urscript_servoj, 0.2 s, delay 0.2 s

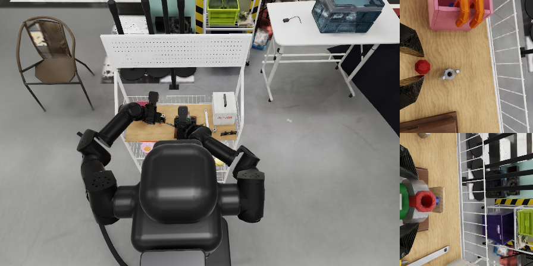R joints -36 -15 60 -87 -73 23 -67, 583 -7 86, 78 -4 -62, -5 -100 1, 60. L joints -54 30 -59 -73 102 55 50, 587 154 58, 42 -6 -91, -14 -99 0, 28. Camera -196 -49 1268, 50 -3 -87, -3 -100 2
servoj([-0.6289, -0.2590, 1.0429, -1.5269, -1.2720, 0.3984, -1.1722]) # right
rq_move(93) # right
servoj([-0.9418, 0.5303, -1.0223, -1.2790, 1.7746, 0.9622, 0.8788]) # left
rq_move(180) # left

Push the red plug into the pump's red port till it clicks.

servoj([-0.6486, -0.2673, 1.0951, -1.5051, -1.2921, 0.3495, -1.1626]) # right
rq_move(204) # right
servoj([-0.9472, 0.5091, -1.0387, -1.2371, 1.7371, 0.9495, 0.8364]) # left
rq_move(178) # left
